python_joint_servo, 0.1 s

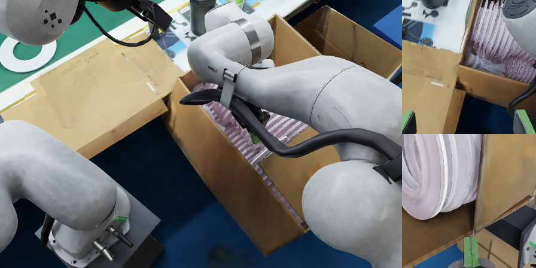R joints 25 56 39 -71 -35 72 79, 391 87 106, -28 -62 -73, -9 -74 66, 0. L joints 6 -64 7 -160 2 125 10, 344 371 396, 48 1 -88, 2 -100 -1, 90. Camera 35 -7 863, 33 26 -91, 62 -78 0
right.servo_j([0.437, 0.981, 0.687, -1.241, -0.613, 1.263, 1.387])
right.gripper.move(0.000)
left.servo_j([0.099, -1.109, 0.118, -2.796, 0.042, 2.187, 0.181])
left.gripper.move(0.090)

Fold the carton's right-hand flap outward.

right.servo_j([0.408, 0.981, 0.674, -1.336, -0.619, 1.353, 1.406])
